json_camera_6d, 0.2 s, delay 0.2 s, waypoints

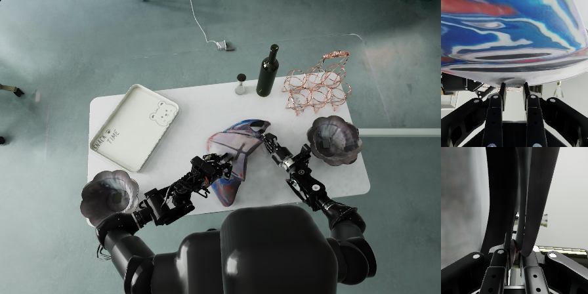R 177 -60 1174, -53 -72 45, -9 -48 -87, 10. L 31 43 1097, 61 -45 65, -76 -57 32, 27. Camera 1166, -1 -31 -95
{"right": {"position": [0.177, -0.060, 1.174], "rotation": [-0.843, 0.505, -0.187, -0.091, -0.476, -0.875], "gripper": 0.010}, "left": {"position": [0.031, 0.043, 1.097], "rotation": [-0.223, 0.689, 0.690, -0.761, -0.565, 0.318], "gripper": 0.027}}

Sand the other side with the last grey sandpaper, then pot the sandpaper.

{"right": {"position": [0.177, -0.052, 1.182], "rotation": [-0.839, 0.509, -0.191, -0.104, -0.495, -0.863], "gripper": 0.000}, "left": {"position": [0.017, 0.037, 1.103], "rotation": [-0.204, 0.700, 0.685, -0.776, -0.542, 0.323], "gripper": 0.000}}
